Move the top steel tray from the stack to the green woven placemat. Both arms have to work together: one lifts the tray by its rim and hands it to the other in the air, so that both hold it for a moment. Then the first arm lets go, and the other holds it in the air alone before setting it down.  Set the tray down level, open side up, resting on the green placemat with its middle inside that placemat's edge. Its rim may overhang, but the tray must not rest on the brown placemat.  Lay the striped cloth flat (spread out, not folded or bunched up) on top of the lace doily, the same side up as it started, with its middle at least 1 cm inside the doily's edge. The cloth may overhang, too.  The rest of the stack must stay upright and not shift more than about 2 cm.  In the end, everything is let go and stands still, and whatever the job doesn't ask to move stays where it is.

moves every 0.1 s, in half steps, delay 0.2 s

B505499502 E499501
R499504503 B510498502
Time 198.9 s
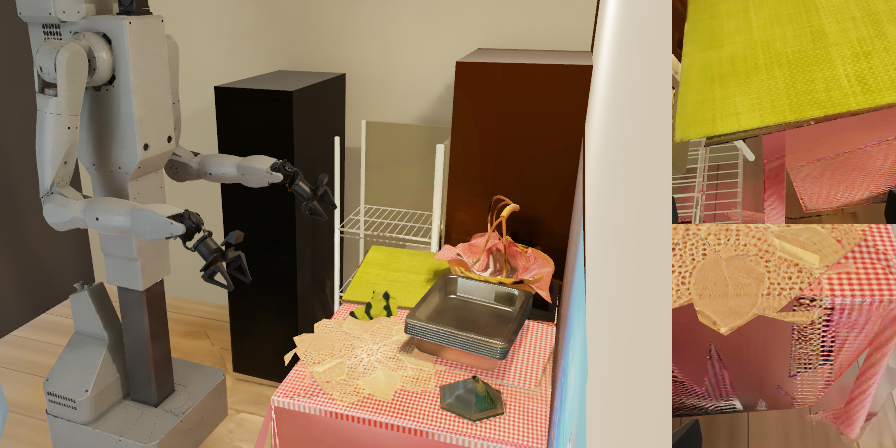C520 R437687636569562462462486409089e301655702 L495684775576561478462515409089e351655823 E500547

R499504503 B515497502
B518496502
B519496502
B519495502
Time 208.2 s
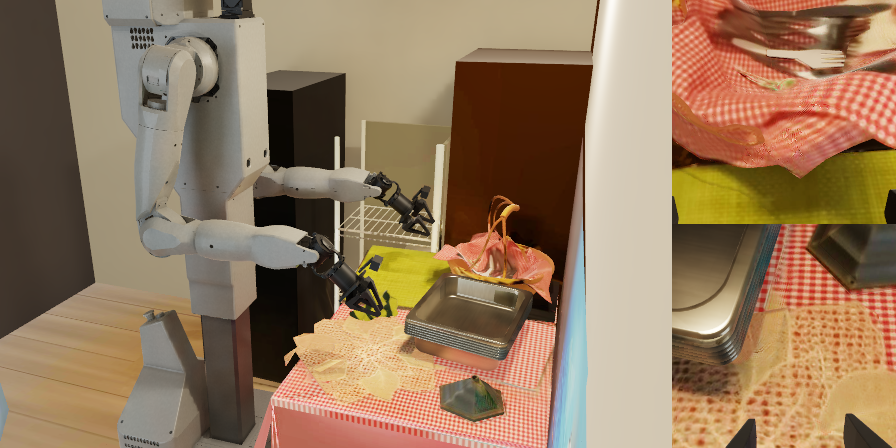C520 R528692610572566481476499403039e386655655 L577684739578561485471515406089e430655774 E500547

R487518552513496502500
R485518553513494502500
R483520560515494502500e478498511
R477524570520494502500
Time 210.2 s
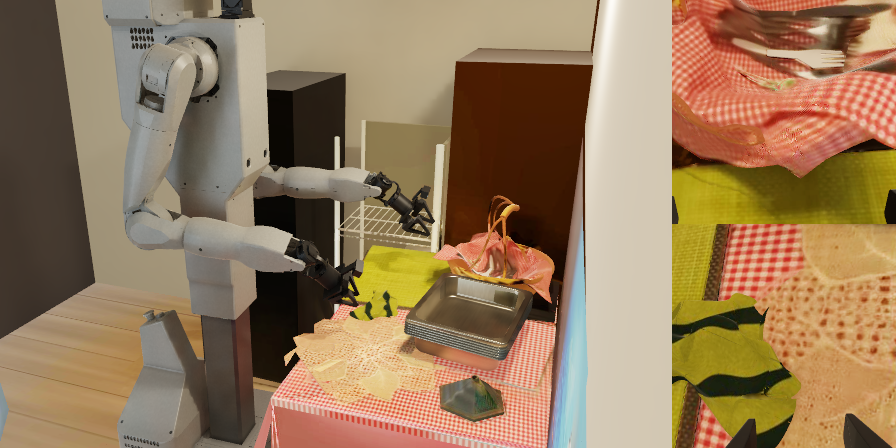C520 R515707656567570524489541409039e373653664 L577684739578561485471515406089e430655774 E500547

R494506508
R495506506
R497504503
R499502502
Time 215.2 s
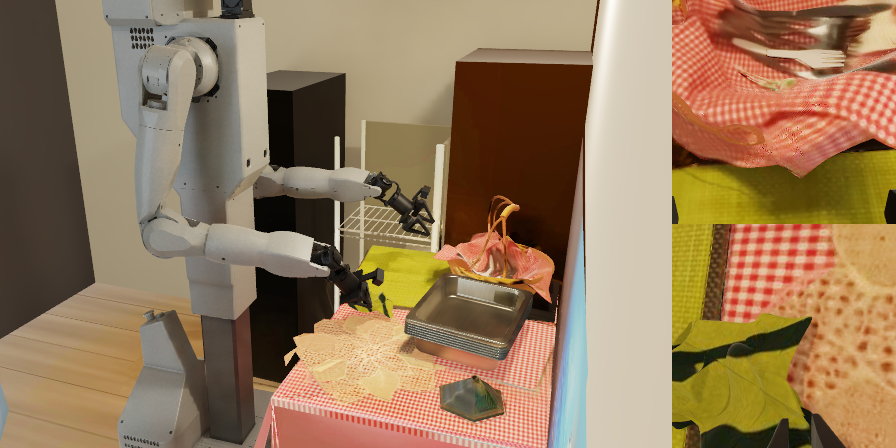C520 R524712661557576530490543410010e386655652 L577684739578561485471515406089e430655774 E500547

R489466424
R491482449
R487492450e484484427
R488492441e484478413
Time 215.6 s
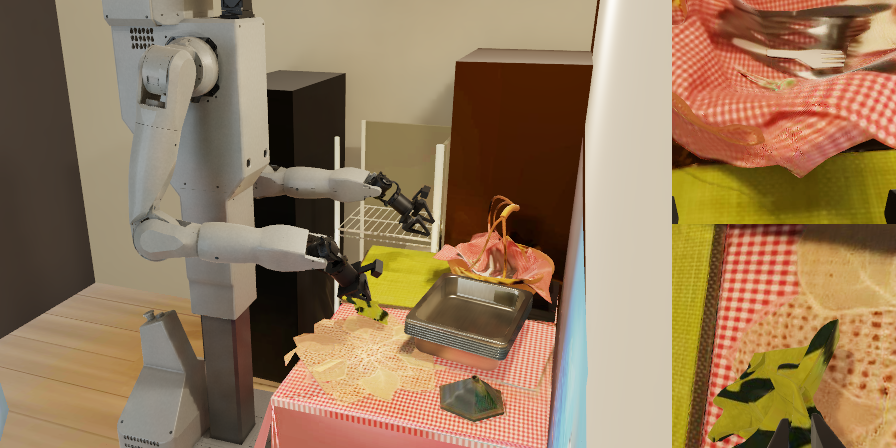C520 R522703648558577529490542410010e383654642 L577684739578561485471515406089e430655774 E500547

R493492448e488478418
R495490422495502497500
R500488423496502495500
R498490451e493476437
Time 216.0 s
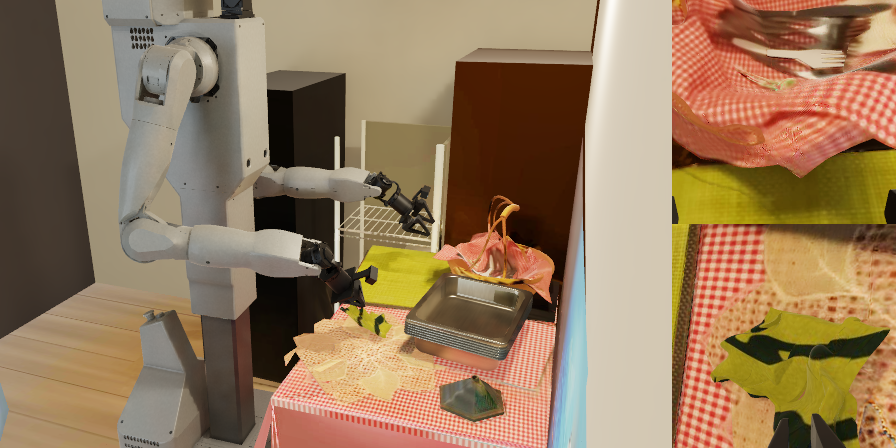C520 R518704639557577530490542410010e380650630 L577684739578561485471515406089e429655774 E500547

R493498450e492470427
R490500434
R494498433
R498508440
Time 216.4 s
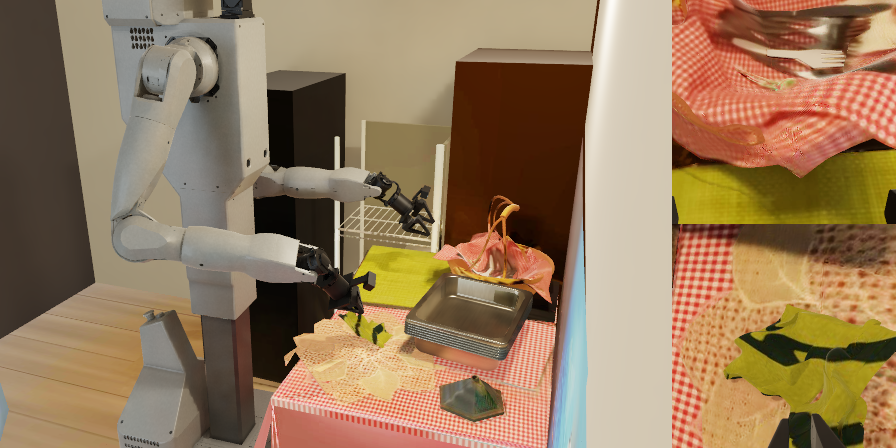C520 R516704628557576531490544411010e379646617 L577684739578561485471515406089e429655774 E500547

R497520449e503470443
R496538451e507470441
R492542452
R499524456
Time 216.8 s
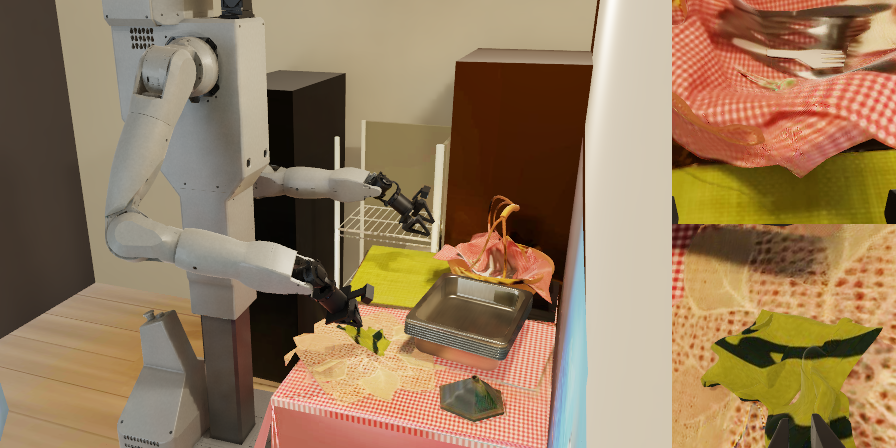C520 R515708619558576530490543410010e378642610 L577684739578561485471515406089e429655774 E500547

R504518478
R506518486
R505522490e513490481
R502518487e511490480
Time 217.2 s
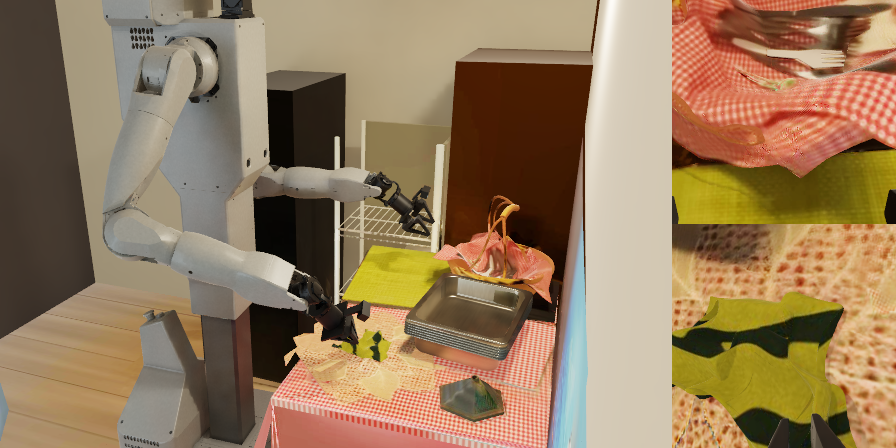C520 R513714610558576529489542410010e379639604 L577684739578561485471515406089e429655774 E500547

R503510491
R506506484
R507506489
R506504494
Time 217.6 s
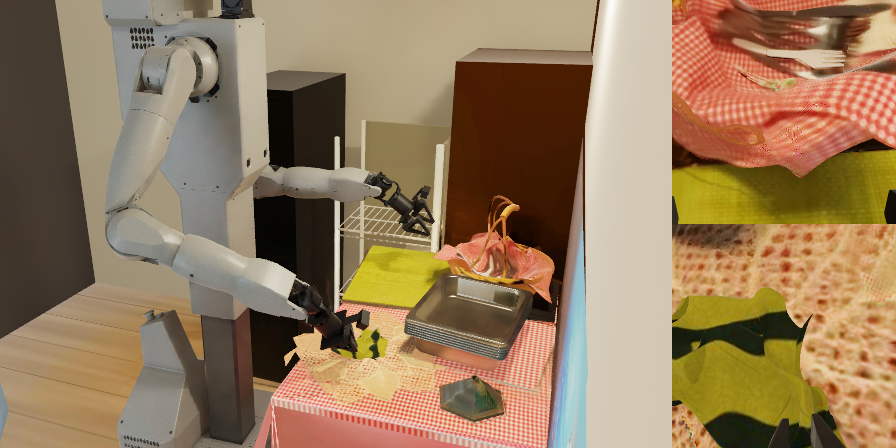C520 R513720609558576529489543410010e381638603 L577684739578561485471515406089e429655774 E500547

R506506494
R505508496
R503504497
R504498501
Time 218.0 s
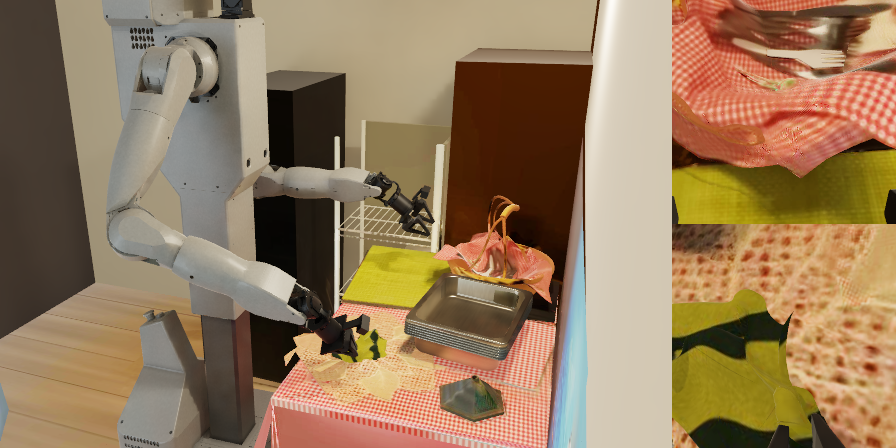C520 R513721607558576529489543410010e382638602 L577684739578561485471515406089e429655774 E500547

R506496505
R506494505
R506494505e504496493
R506496505
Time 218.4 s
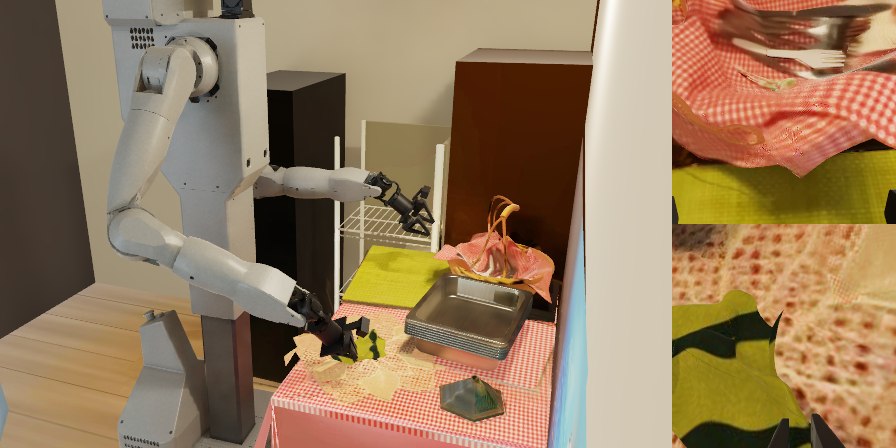C520 R513722606558576529489543410010e382638602 L577684739578561485471515406089e429655774 E500547

R505496503
R504494501
R505496503
R503496503
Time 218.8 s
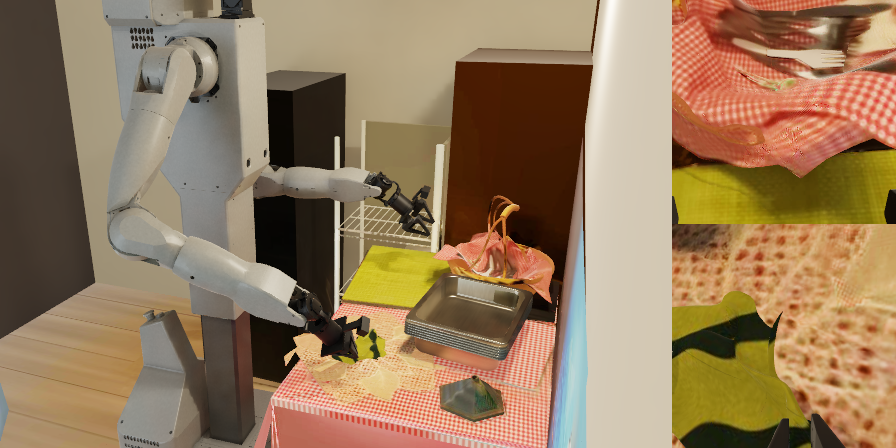C520 R513722606558576529490542410010e382638601 L577684739578561485471515406089e429655774 E500547

R505496503
R504496501
R503496503
R505496503
R502496501
R504496501
R503496503
R503496503
R503496503
R502496501
R502496501
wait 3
R502498501500500500520
R500500500500500500520
R502500499500500500513
hold
hold
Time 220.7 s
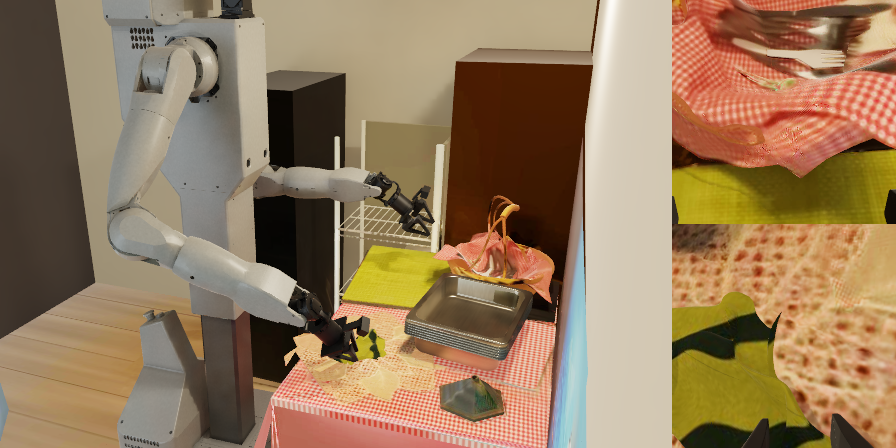C520 R513722606558576529490542410028e382638601 L577684739578561485471515406089e429655774 E500547

R502496501
R502498501
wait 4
R500480492
R497462484
R501442481494508500526
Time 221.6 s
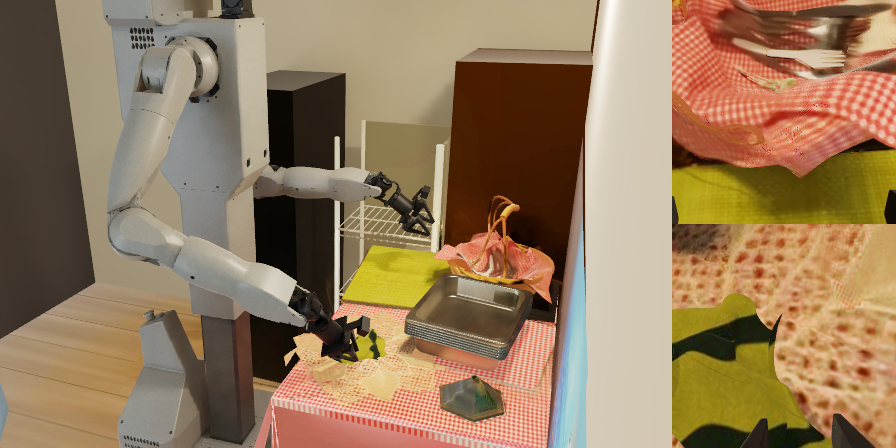C520 R513721606558576529490542410029e382637601 L577684739578561485471515406089e429655774 E500547

R509428474485516500526
R514430498484522501514
R518434511482526501500
R527436525482528501500e502526541
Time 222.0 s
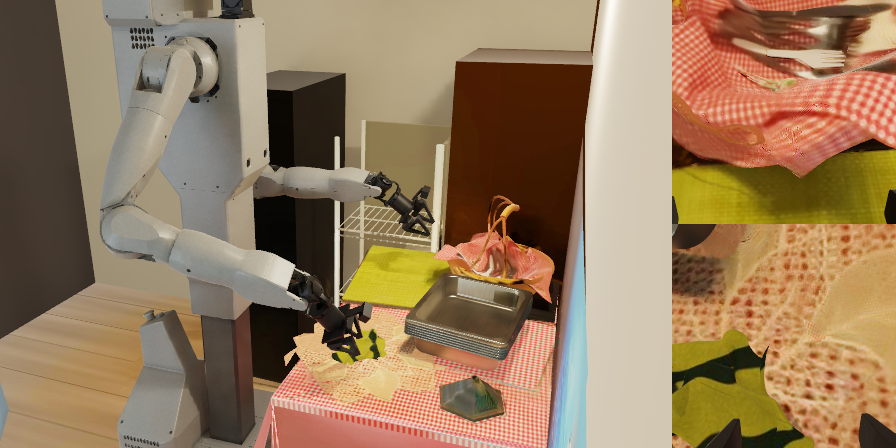C520 R515709599560578517482534408053e379636600 L577684739578561485471515406089e429655774 E500547

R532436528481526499500e517526541
R559434516479524498500
R585432510477526499500
R599444510484516496500
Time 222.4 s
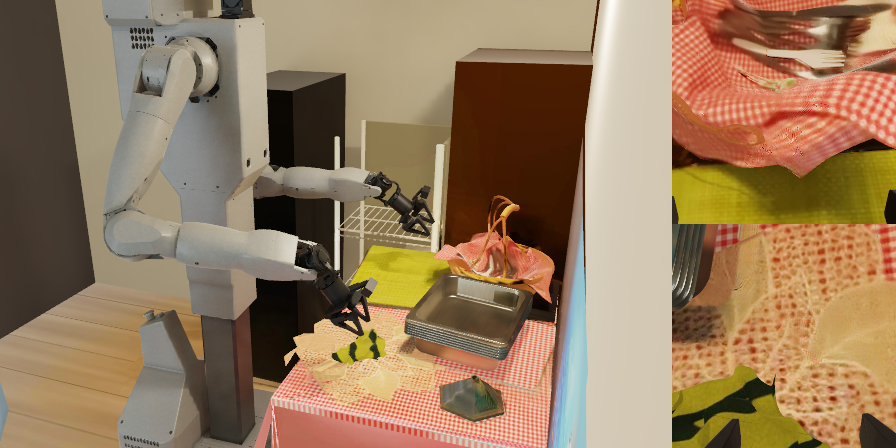C520 R519698602559580493463520409054e381641608 L577684739578561485471515406089e429655774 E500547

R594466515492506494500e588510513
R580490509491502498500e580498501
R548494485492504500500
R554492492496502499500
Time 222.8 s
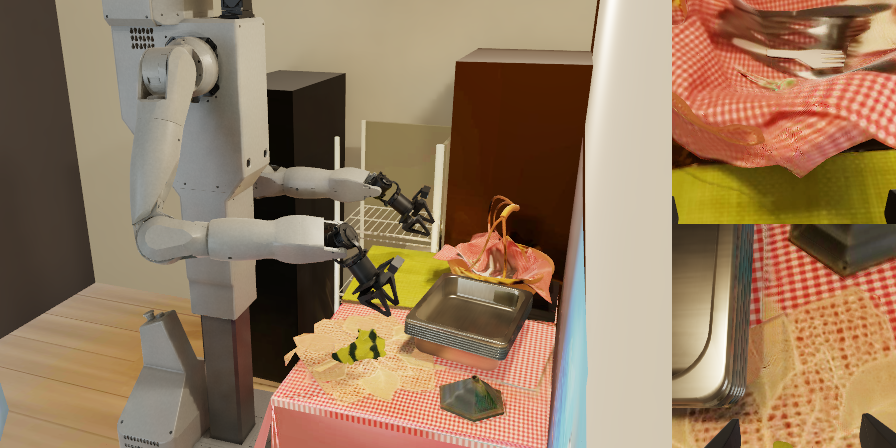C520 R539689605559578478455510411054e397646615 L577684740578561486471515406089e429655774 E500547

R564498497494502500500
R580496503492502500500
R561492507
R557492502495500497500
